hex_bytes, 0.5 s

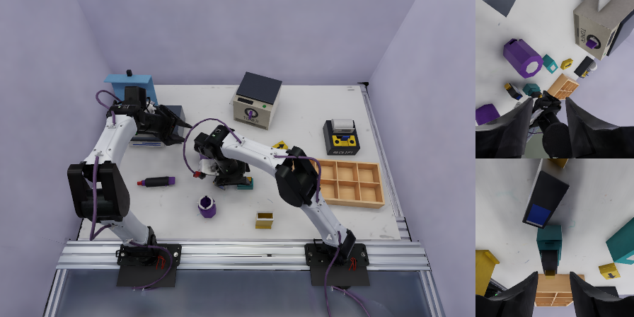R 22 890 400, 22 98 1, 0 -1 100, 47. L -183 787 518, 55 74 38, 47 -65 59, 47. Camera 957, -1 88 47, 100 1 0

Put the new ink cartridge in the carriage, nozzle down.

6468E76957AF8C999E74172C7C886186D701AE872E
